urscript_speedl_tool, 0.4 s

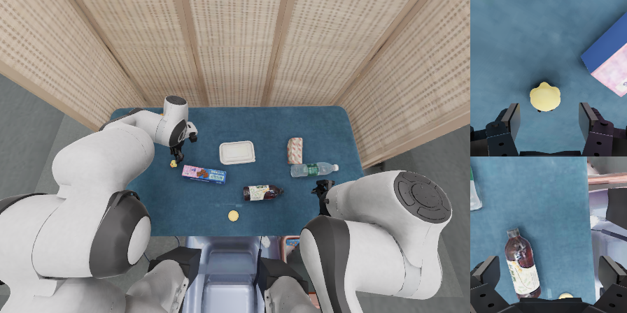R 247 563 36, 0 100 2, -12 2 -99, 85. L -292 800 289, -27 91 -31, 53 -12 -84, 52. Camera 876, 0 94 34, 100 0 0

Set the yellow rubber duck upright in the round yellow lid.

speedl(in_tool([0.000, 0.000, 0.000, 0.00, 0.00, 0.00]), a=5) # right
rq_move(0) # right
speedl(in_tool([0.015, -0.011, 0.003, -0.11, -0.18, -0.15]), a=5) # left
rq_move(99) # left
